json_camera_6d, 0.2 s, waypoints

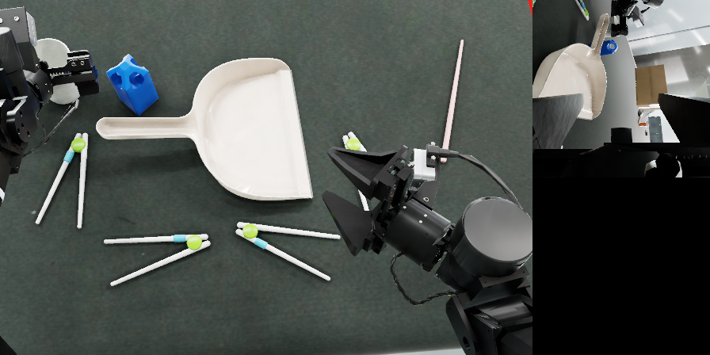R 75 0 570, -75 -53 39, -2 -57 -82, 85. L -323 -162 735, -12 -47 87, -99 15 -6, 85. Camera 707, 0 -33 -94
{"right": {"position": [0.075, 0.000, 0.570], "rotation": [-0.659, 0.625, -0.419, -0.021, -0.572, -0.820], "gripper": 0.085}, "left": {"position": [-0.323, -0.162, 0.735], "rotation": [0.104, 0.869, 0.484, -0.987, 0.149, -0.055], "gripper": 0.085}}

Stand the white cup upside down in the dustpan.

{"right": {"position": [0.075, 0.000, 0.570], "rotation": [-0.658, 0.625, -0.420, -0.020, -0.572, -0.820], "gripper": 0.085}, "left": {"position": [-0.321, -0.161, 0.736], "rotation": [0.103, 0.871, 0.480, -0.988, 0.146, -0.053], "gripper": 0.085}}
